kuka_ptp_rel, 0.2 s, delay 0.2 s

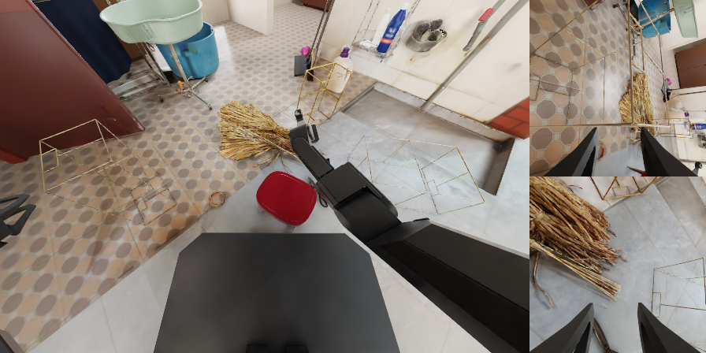R joints -34 2 33 -58 11 -26 65, 705 -164 276, 59 -41 -70, -3 -87 49, 39. L joints -20 -34 61 84 90 4 -63, 347 653 408, 91 1 -42, 38 -43 82, 39. Torso joints 320. Base. Camera 218 26 773, 50 1 -87, 0 -100 -1

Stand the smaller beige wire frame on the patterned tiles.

R: PTP_REL {A1 0.00, A2 0.00, A3 0.06, A4 0.00, A5 0.00, A6 -0.03, A7 0.02}
R: GRIP(39.9)
L: PTP_REL {A1 -2.00, A2 1.45, A3 -2.35, A4 7.73, A5 -4.00, A6 4.17, A7 1.37}
L: GRIP(39.9)
